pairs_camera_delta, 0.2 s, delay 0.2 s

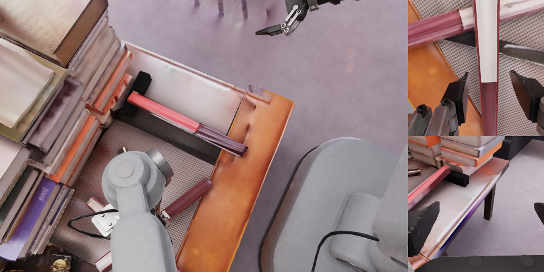R 113 -283 865, -91 19 36, -11 -97 22, 100. L -111 189 846, 1 38 92, -64 -71 30, 42. Camera 965, 0 -23 -97

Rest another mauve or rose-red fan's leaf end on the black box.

R: position x=+0 y=+0 z=+0 | L: position x=-2 y=+5 z=+0 rotation rx=+0.0 ry=-0.1 rz=-0.9 grip=-1
